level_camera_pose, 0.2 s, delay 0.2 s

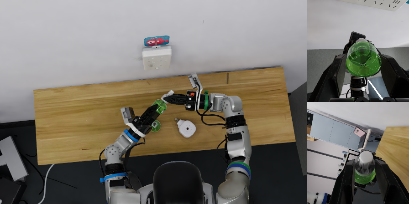R 42 1248 300, -99 3 10, 7 93 36, 27. L 10 1260 272, 65 -30 70, -29 -95 -14, 44. Camera 1481, 0 97 22, 100 0 0
R510812325401503510507593536027 L503815318565470570471405486044

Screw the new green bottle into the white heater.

R514811328400503510506593536000 L497817311565468569466407489000
